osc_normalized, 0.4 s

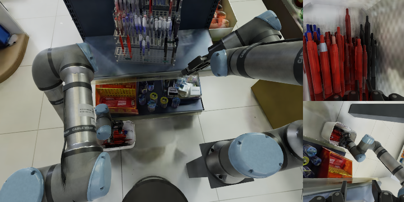R 352 -218 660, -4 75 -66, -35 61 71, 43. L 262 209 75, -37 2 -93, -93 5 37, 13. Camera -21 -15 1250, 41 -6 -91, -15 -99 0

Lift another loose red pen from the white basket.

[-0.001, -0.001, -0.002, 0.000, 0.000, 0.000, 0.00, -0.001, 0.000, -0.029, -0.003, -0.003, 0.000, 0.70]
